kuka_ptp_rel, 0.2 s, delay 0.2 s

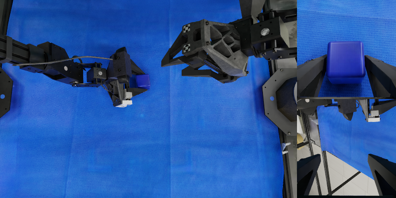R joints -2 -20 26 0 39 90, 9 -71 292, 2 70 -71, -3 -71 -70, 55. L joints 6 25 40 1 -31 -1, 54 -9 25, 9 -82 -56, -99 -11 0, 39. Camera -138 -4 677, 21 -3 -98, 1 -100 4

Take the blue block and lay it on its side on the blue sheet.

R: GRIP(56.4)
L: PTP_REL {A1 -0.04, A2 0.01, A3 -0.03, A4 -0.08, A5 0.10, A6 0.04}
L: GRIP(56.4)
